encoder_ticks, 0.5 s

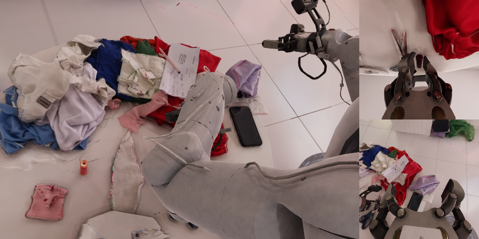R joints -90 -80 93 -126 -77 -4 64, 453 -242 298, 79 13 -60, 16 -99 -1, 121. L joints 48 -85 -22 -60 31 49 -75, 281 32 30, -27 -1 -96, 3 -100 0, 17. Camera 62 462 822, 36 -46 -81, -44 -85 28
1026,1136,3107,617,1178,2000,2776,121,2595,1080,1795,1367,2403,2603,1193,17

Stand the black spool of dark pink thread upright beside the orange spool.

1026,1136,3107,617,1178,2000,2776,121,2557,1117,1839,1293,2361,2652,1175,3
